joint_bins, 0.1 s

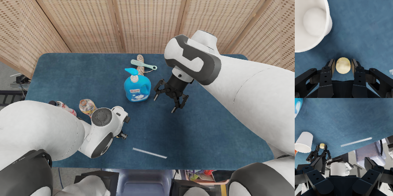R joints 11 10 2 -122 27 99 -13, 400 -52 212, -55 34 -76, -53 -85 1, 85. L joints -9 5 -4 -173 10 177 -43, 283 168 25, 0 0 -100, -42 -91 0, 35. Camera 158 2 881, 37 3 -93, 10 -99 1

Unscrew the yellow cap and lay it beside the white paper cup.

128 128 128 128 128 128 128 255 129 126 126 128 126 127 130 133
